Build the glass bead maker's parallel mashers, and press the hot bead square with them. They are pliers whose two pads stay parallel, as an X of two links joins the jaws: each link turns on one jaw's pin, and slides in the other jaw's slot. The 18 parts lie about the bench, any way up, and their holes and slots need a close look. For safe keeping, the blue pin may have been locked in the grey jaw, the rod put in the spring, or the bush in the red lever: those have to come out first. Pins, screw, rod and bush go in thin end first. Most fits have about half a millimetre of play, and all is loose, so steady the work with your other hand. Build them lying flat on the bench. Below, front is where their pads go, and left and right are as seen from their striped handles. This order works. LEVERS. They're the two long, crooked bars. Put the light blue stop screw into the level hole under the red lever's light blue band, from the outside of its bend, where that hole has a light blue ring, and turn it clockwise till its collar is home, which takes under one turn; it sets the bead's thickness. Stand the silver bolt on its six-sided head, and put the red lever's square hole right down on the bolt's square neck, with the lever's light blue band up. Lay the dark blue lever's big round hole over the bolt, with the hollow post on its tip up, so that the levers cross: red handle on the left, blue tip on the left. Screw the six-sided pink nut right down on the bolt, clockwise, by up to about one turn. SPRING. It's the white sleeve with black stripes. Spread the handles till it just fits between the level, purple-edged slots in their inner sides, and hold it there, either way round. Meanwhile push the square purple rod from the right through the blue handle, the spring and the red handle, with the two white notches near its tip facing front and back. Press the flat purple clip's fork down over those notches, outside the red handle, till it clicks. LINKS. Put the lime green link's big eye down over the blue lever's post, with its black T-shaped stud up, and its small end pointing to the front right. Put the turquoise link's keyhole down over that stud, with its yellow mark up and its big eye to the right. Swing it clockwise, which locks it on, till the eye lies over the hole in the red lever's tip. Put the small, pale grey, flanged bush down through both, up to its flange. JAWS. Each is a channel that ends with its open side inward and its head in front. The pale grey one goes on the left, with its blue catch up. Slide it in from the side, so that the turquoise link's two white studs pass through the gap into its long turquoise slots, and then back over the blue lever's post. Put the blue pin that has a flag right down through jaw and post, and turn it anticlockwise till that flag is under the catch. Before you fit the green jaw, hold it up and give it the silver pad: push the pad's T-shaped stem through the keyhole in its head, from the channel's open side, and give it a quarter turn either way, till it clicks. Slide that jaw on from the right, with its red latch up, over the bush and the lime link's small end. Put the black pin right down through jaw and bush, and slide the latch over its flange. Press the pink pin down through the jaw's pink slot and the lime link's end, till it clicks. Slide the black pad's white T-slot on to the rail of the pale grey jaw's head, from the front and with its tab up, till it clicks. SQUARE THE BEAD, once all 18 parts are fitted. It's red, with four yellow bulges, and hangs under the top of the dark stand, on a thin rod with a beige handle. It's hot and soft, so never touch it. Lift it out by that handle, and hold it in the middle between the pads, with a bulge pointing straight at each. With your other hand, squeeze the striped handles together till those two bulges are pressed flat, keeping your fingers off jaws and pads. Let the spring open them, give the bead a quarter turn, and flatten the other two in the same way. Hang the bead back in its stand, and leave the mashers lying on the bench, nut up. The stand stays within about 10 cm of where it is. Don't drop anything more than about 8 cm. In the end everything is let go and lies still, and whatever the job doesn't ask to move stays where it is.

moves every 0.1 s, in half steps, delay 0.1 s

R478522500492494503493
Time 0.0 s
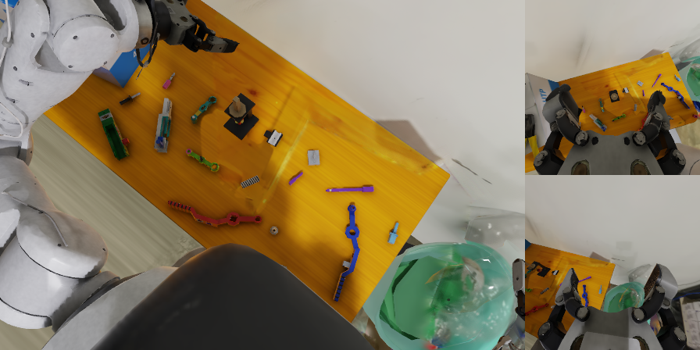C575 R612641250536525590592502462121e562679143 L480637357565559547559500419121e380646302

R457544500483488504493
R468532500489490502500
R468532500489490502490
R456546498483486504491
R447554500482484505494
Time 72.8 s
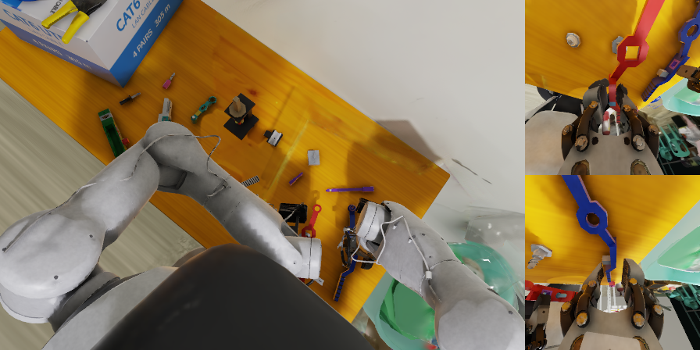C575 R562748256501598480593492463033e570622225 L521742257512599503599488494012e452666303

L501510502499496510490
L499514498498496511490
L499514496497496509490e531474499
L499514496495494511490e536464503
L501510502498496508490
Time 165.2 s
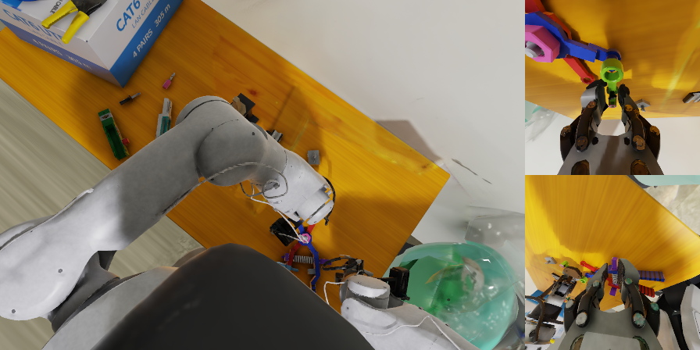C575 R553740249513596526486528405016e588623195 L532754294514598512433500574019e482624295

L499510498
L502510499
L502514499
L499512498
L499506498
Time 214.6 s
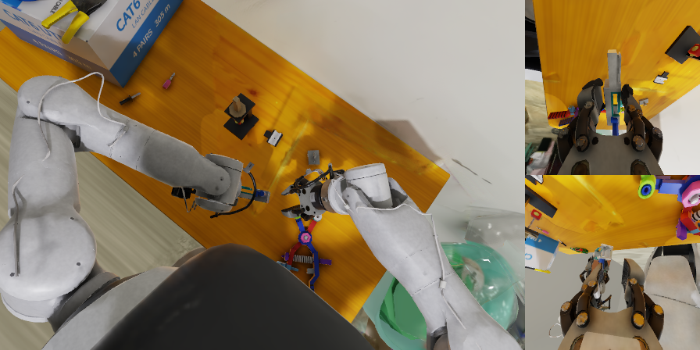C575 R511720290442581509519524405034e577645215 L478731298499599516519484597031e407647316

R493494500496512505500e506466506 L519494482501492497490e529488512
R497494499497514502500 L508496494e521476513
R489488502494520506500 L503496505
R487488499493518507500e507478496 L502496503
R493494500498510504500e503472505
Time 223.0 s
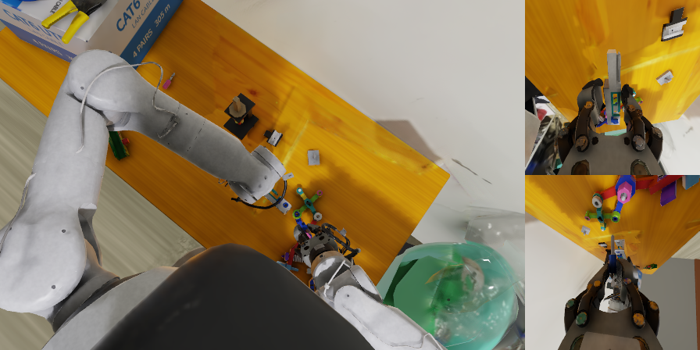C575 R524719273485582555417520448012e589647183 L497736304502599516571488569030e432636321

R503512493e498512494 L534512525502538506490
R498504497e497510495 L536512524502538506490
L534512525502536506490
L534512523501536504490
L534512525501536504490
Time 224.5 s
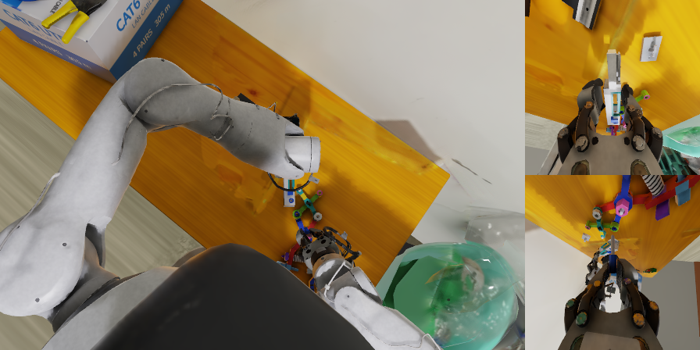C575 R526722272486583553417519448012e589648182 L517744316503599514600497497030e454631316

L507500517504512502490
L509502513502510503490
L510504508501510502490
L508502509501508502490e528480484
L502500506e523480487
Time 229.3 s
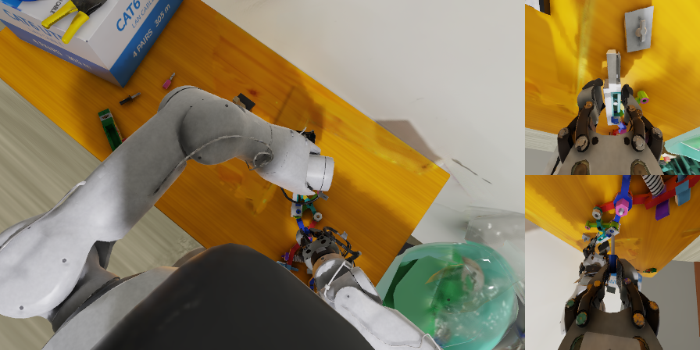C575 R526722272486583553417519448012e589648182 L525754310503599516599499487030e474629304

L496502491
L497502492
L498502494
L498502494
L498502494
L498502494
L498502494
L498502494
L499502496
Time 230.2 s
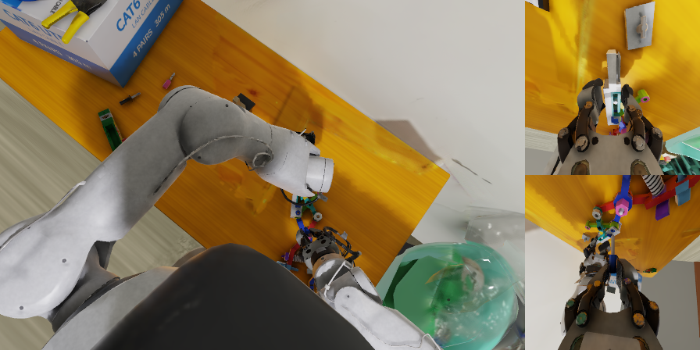C575 R526722272486583553417519448012e589648182 L525754309503599515599499486030e474629304

hold
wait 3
L499502498500502500514
hold
hold
L504496509502500499492
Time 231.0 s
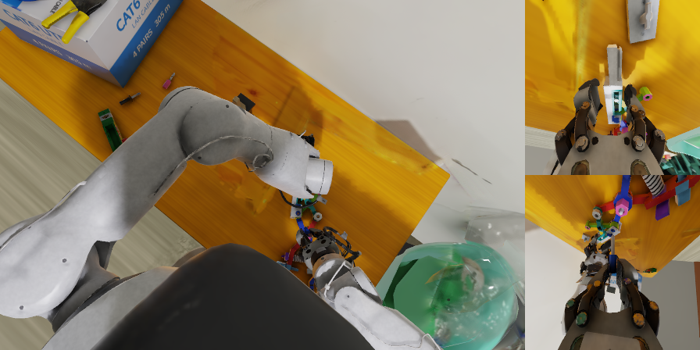C575 R526722272486583553417519448012e589648182 L524755308503599514599499486042e474629304

L504496509502500499491
L503496508503500501494
L501498504
hold
hold
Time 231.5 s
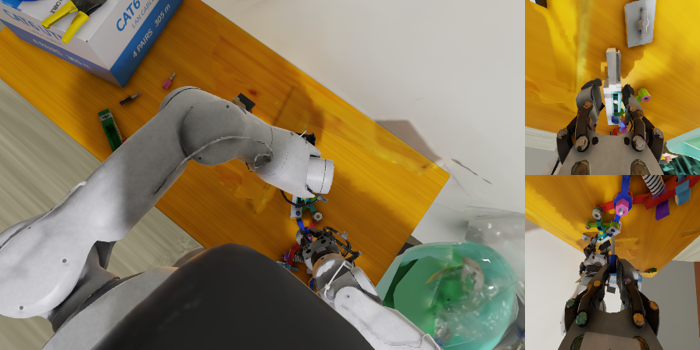C575 R526722272486583553417519448012e589648182 L525754309503599515599499486034e475629303

L500494500500500500512
L499490498500500500512
L506466508503496501505
L514442517506492498500
L534454540512488497491
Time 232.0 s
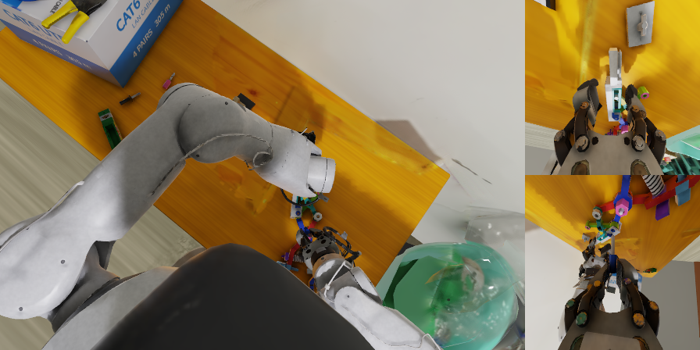C575 R526722272486583553417519448012e589648182 L525750310502599517599500488044e475627303

L539480551515486497491
L537494548515488497495
L528498534511490498500
L517500518504494499500
L512508514504494499500e517510482
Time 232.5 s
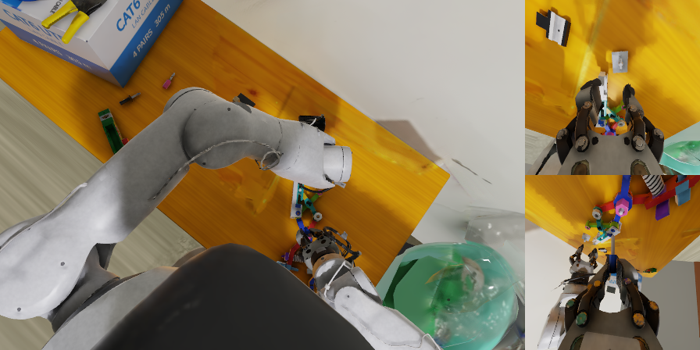C575 R526722272486583553417519448012e589648182 L533745321502596528600499498036e477627301

L512516514504494499500e518516481
L508516516506496501500
L506514513
L506512508503498501500
L506510508504498499500
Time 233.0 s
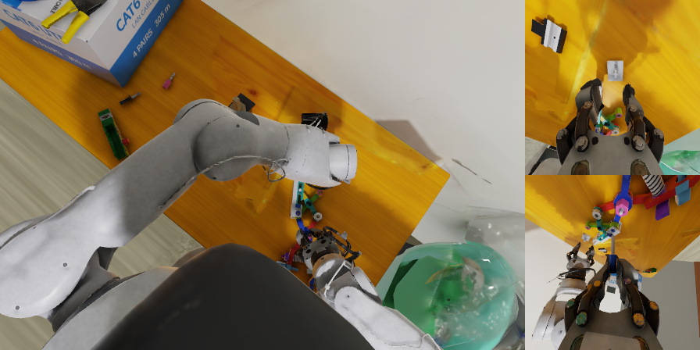C575 R526722272486583553417519448012e589648182 L536747324501595531600498502036e480631298

L504510507503496501500
L504510507
L504510507503498501500
L502506503
hold
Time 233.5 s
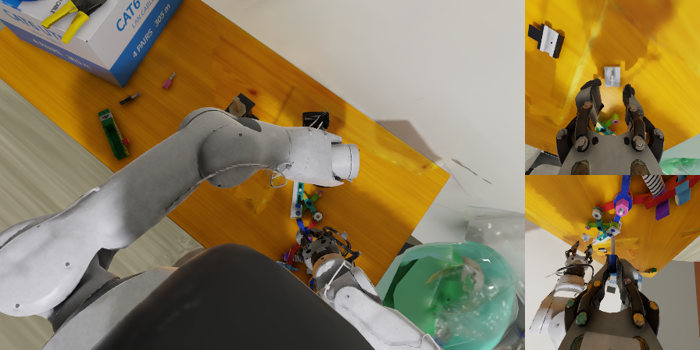C575 R526722272486583553417519448012e589648182 L537749327501594533600498504036e481634296

hold
hold
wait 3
L501512504500500500481
L500522507500500500481
L497524507500500500488
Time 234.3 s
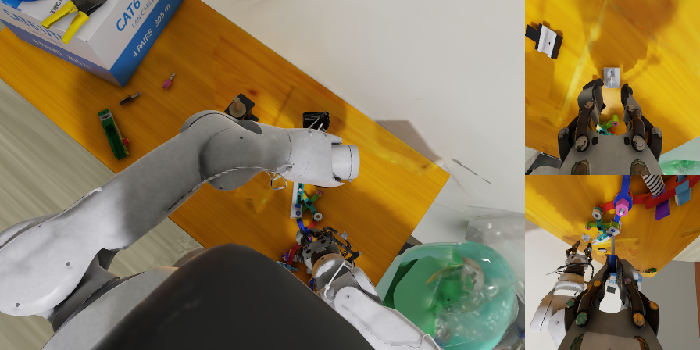C575 R526722272486583553417519448012e589648182 L537751327500594534600498504024e481636295

L499518506
L501514504
L501514504
L501514504
L501512504
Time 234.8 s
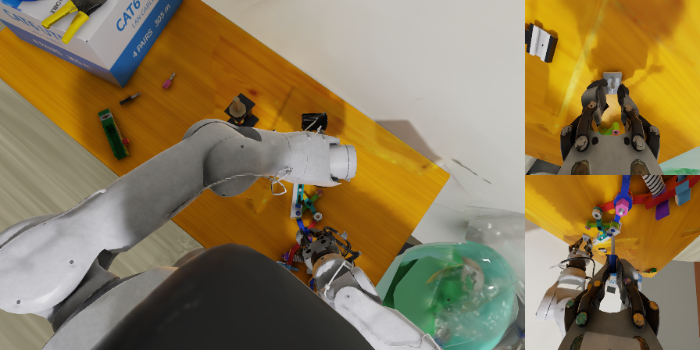C575 R526722272486583553417519448012e589648182 L537755328500594534600498504017e481640294

L501512504
L499508503
L498504501500500500484
L500500500500500500484
L500500500500500500493
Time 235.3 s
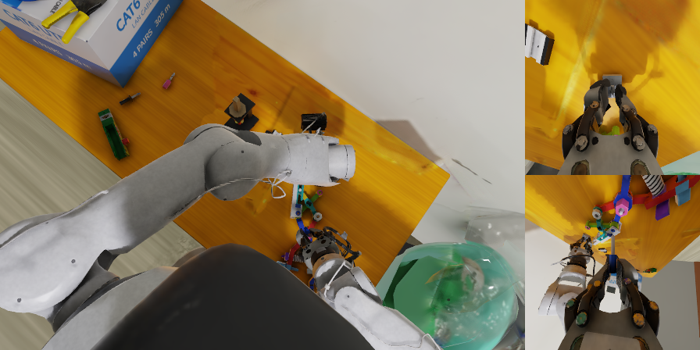C575 R526722272486583553417519448012e589648182 L537757329500594534600498504009e481643293

L500500500500500500493
L501500502500500500493
hold
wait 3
R497510514501484509490 L498476501
R493522526502470518490 L498452501
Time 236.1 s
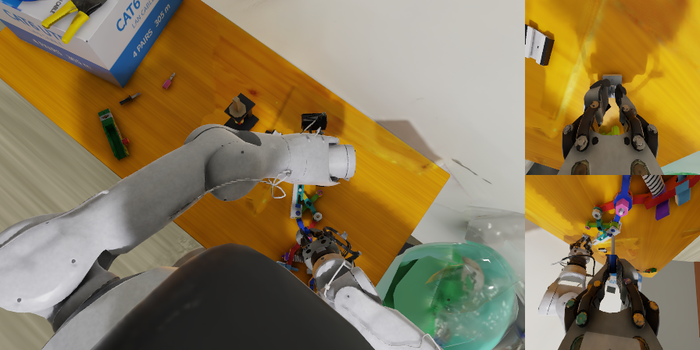C575 R525722272483583553418518445012e589648182 L537757329500594534600498504008e481642294

R507526532501474516490 L485440520498502494493
R505526528500476514490 L469444533496502491493
R501518523501482512490 L465454533496500493493
R501518523502482511490 L465462533494502492493
R497520524503478515490 L455468537492504491493
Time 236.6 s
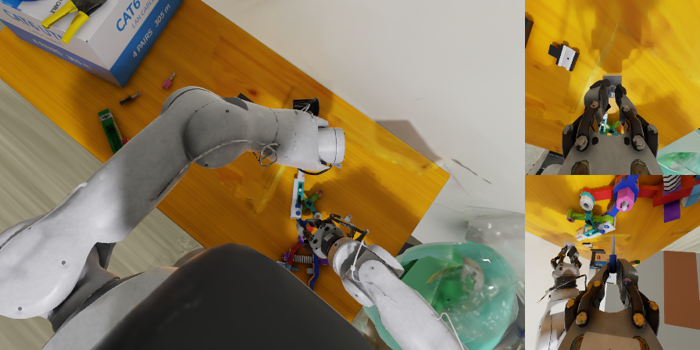C575 R524727278459578547432508427012e588649184 L531745334505595531600494502008e475627303

R498522523502480513490 L453472541494502492493
R500522522502482511490 L455480540494502492493
R499518520501482509490 L458490535493502493493
R499518517500484507490 L460494537496500493493e451490531
R500514514500486507490e486520522 L470494527496500493493e456494525
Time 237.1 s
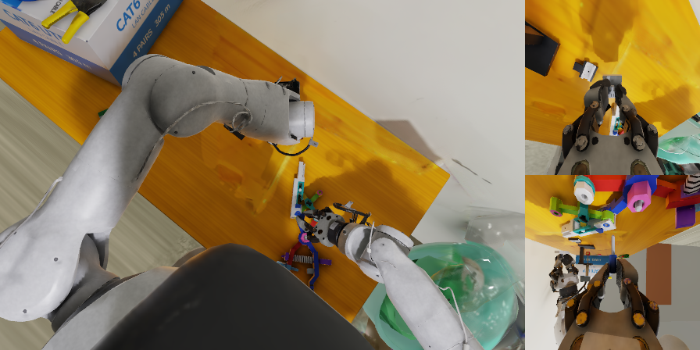C575 R523731283443572540446503416012e586652191 L520741343513596525599487499008e464619311

R498510508499492506490e491518511 L483496511496500493493
R498508511502494506490 L488498511
R495508511502490506490 L486500514498500497493
R498510511501490504490 L484502516
R498508511501492504490 L487502513498500497493
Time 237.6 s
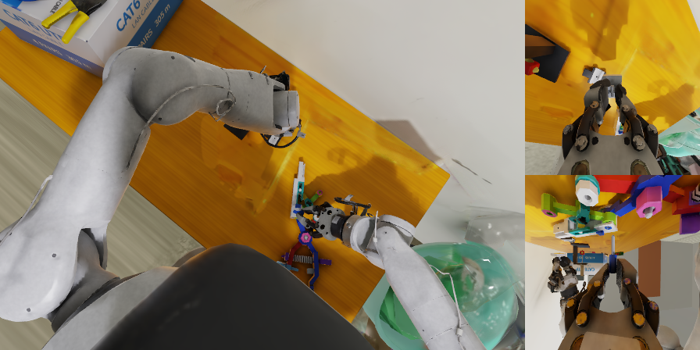C575 R522734285435568534454501411012e584655195 L516741346517596522599483499008e458618315

R497506509501494504490 L491502511
R498506508501494504490 L489502512
R498506508501492504490 L489502509499500498493
R498506508501492504490e491492530 L489502509
R497504507e497486524 L491500508
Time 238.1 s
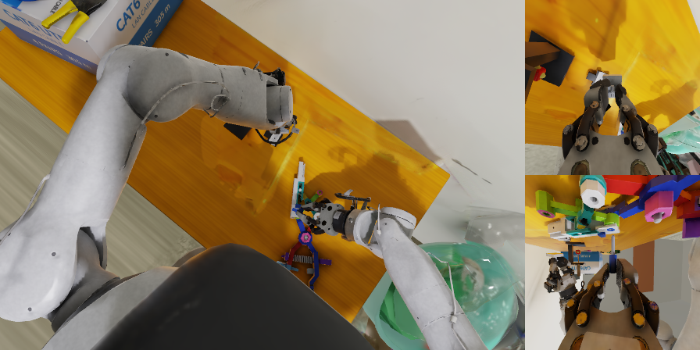C575 R522735287430565530460499408012e581656200 L513741349519596521598481499008e456618316

R501504502 L496500505
hold
hold
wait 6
R500508500500500500504
R502514499
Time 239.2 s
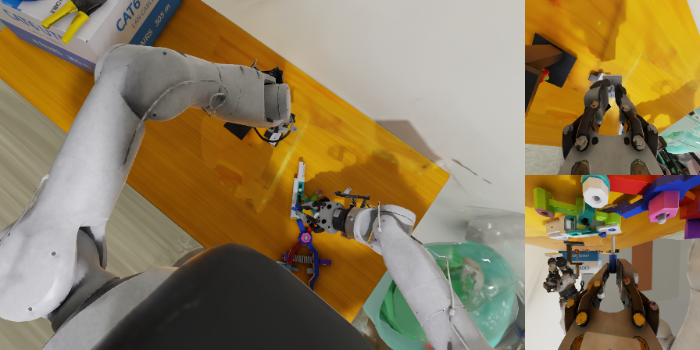C575 R522736287429565529461499408012e581655202 L513741349519596521598481499008e455618316

R501516497502500499500
R501510497
R499510498
R501512497e499490513
R499514498e497488514
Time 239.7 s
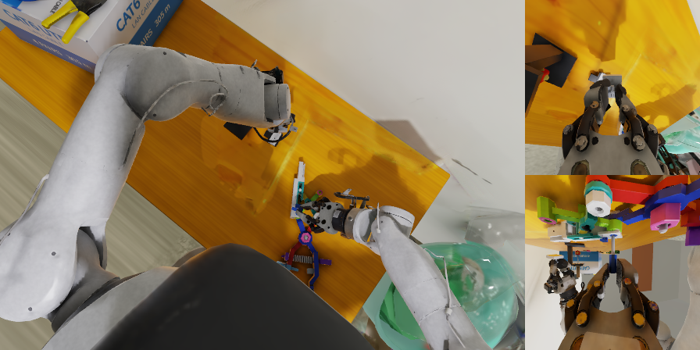C575 R522738287429564530461500408012e580656203 L513741349519596521598481499008e455618316

R502512499
R502508499
hold
hold
hold
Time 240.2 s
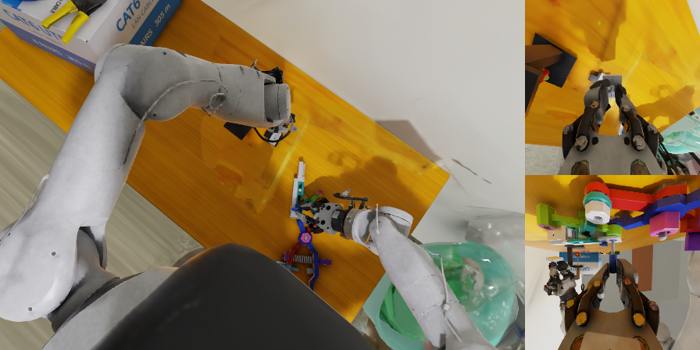C575 R522740287430564530461500408012e580655205 L513741349519596521598481499008e455618316

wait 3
R500504500
R500508500501500502500
R500514500
R500516500
R500510500
R500508500
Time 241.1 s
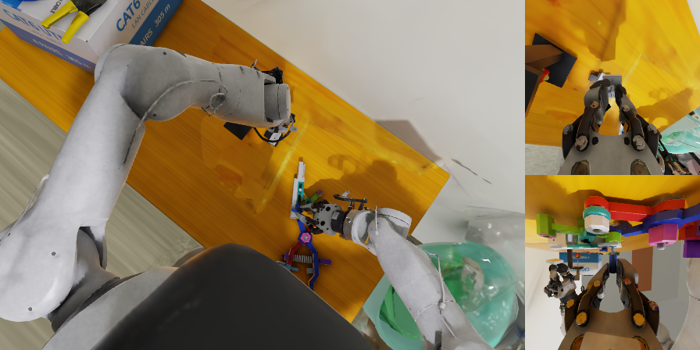C575 R522743287429564530461500408012e579656205 L513741349519596521598481499008e455618316

R498510501e496494512
R497510499e496494515
R500508500
R501510502
R500510500
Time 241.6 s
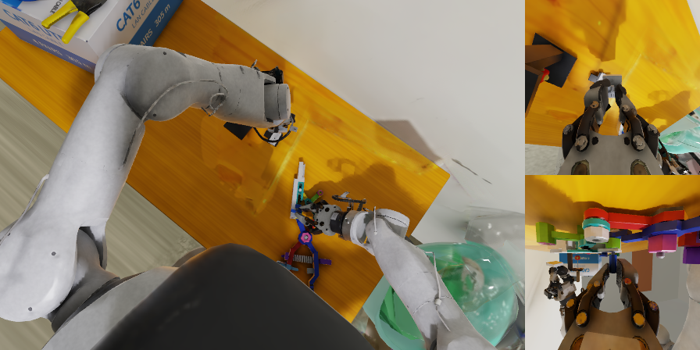C575 R522745287429564530461500408012e578656207 L513741349519596521598481499008e455618316

R499506498
hold
hold
hold
R498500501498500501514
hold
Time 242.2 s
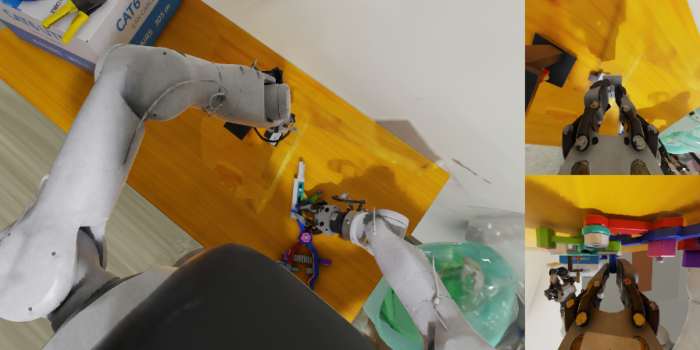C575 R522746287429564530461500408014e577657207 L513741349519596521598481499008e455618316

hold
R500500500500500500492
R500500500500500500490
R500500500500500500493
hold
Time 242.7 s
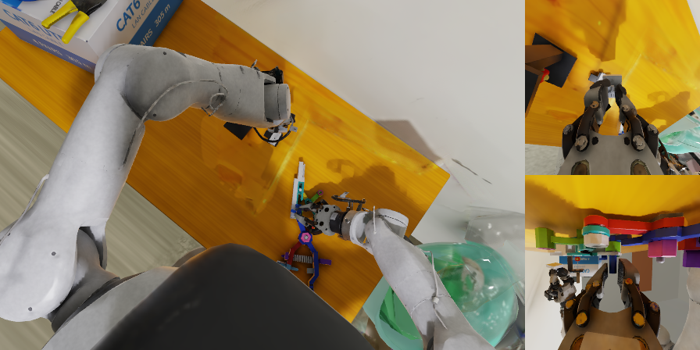C575 R522746287429564530461500408016e577657208 L513741349519596521598481499008e455618316

hold
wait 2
R502500499497500492506
R502500499493500483506
R501496502491500475500
R501496502489500469500
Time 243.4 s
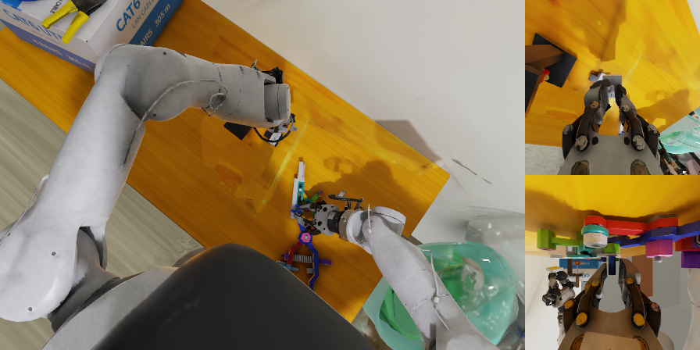C575 R522747287435571527461499408020e577655209 L513741349519596521598481499008e455618316

R497494502488498467500
R495494503488498467500
R498494504488498467500
R498494501488498467500
R497496502488498467500
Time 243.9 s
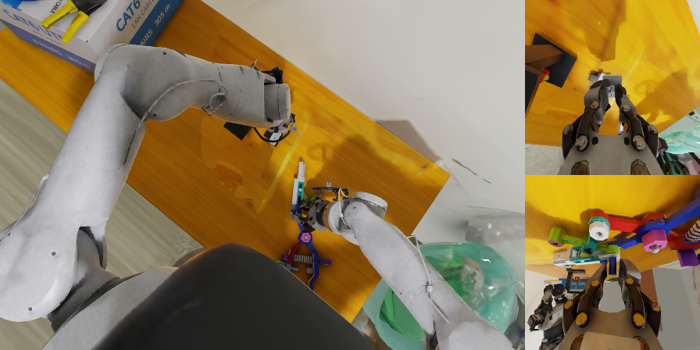C575 R523747287460590517460500408021e576648215 L513741349519596521598481499008e455618316

R497496502488498467500
R497496502487498466500
R498496501487498466500e464504536
R498496504488498467500e460514534
R493498504487502470500
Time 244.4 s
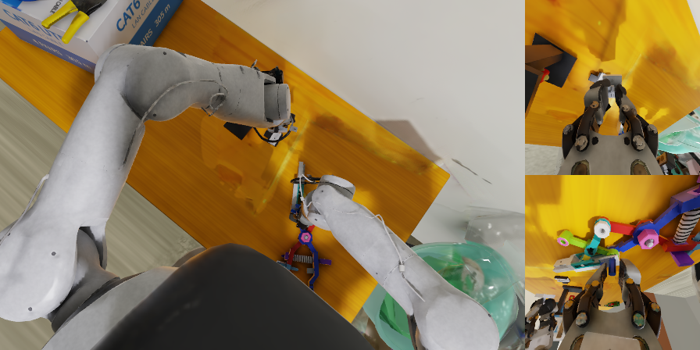C575 R524747286491599504461500408021e568644225 L513741349519596521598481499008e455618316

R492498506493500483494
R493498504499498496494
R503500501500500500489
R503500501500500500491
R503500501500500500492
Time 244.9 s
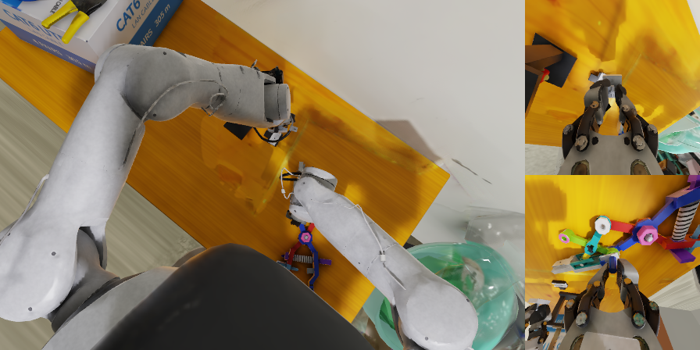C575 R523747287501600500461500408013e563645229 L513741349519596521598481499008e455618316

R503500501500502500495
R503500501500502500495
R503500501500500500504
hold
hold
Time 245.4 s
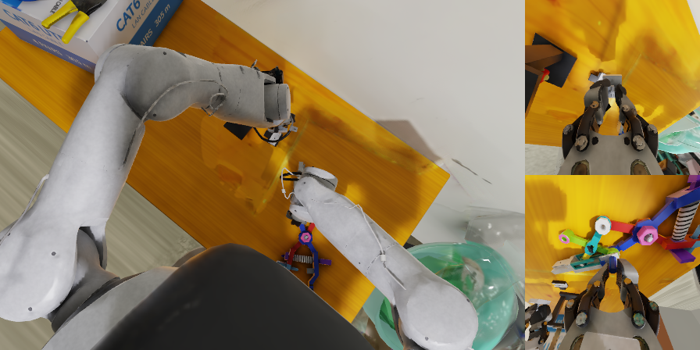C575 R523747287500600500461500408013e563645229 L513741349519596521598481499008e455618316

hold
R500500500498454501506
R500500500498408504500
R500500500498394501500
R500500500499394498500
R500500500499394498500
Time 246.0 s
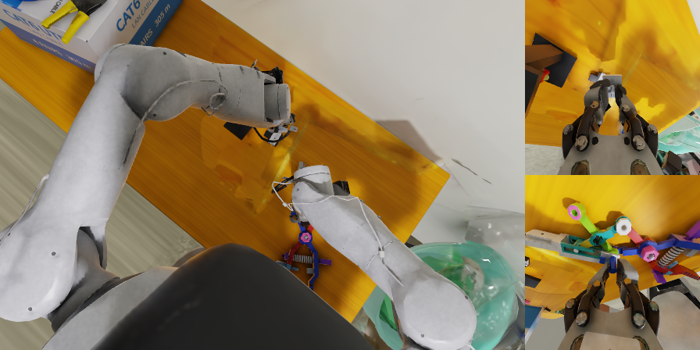C575 R523747286499600499523499403013e561642231 L513741349519596521598481499008e455618316

R499500498499386498500e453430541
R504500495497372495500e440418547
R509500489496358493500e437426542
R515500483493352490500e446442531
R518500481493358490500e458460521
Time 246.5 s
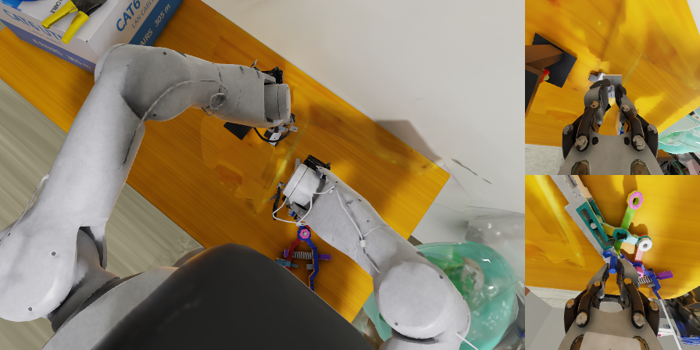C575 R522747289498600502591503459013e554632237 L513741349519596521598481499008e455618316

R516500484496374491500
R509500492498390494500
R504500495498392497500e498496501
R504500495498392497500e511506495
R498502497500398500500
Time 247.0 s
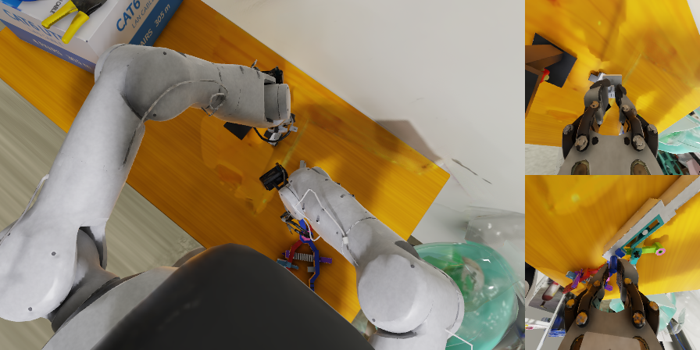C575 R525747287502600501575498566013e547626240 L513741349519596521598481499008e455618316

R495502496500396500500
R497502495499392498500e511504495
R497502495499392498500e525514491
R493502497498392501500
R492502496498392501500
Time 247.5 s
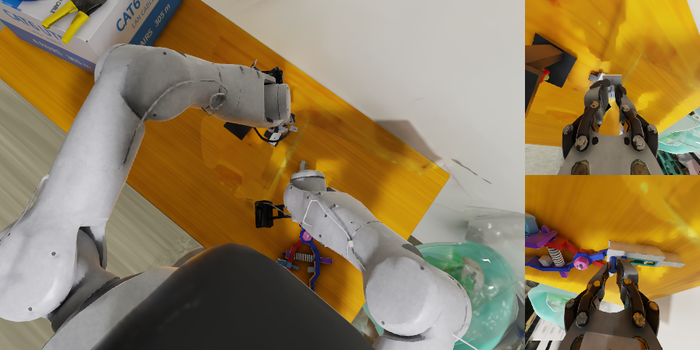C575 R525747288501600503486497599013e549625239 L513741349519596521598481499008e455618316

R494502494497390499500e502498499
R496502493497386499500e498496501
R494502492497400499500
R496502491497412499500
R499502491496444498500e500500500
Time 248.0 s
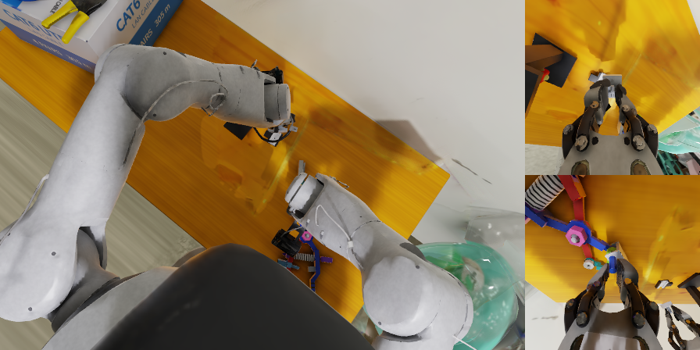C575 R524747289498600503413497550013e548623240 L513741349519596521598481499008e455618316

R500502493498464497500e514510496
R495502496498470501500
R495502496498468501500
R495502496498468501500
R495502496500468500500e508506497
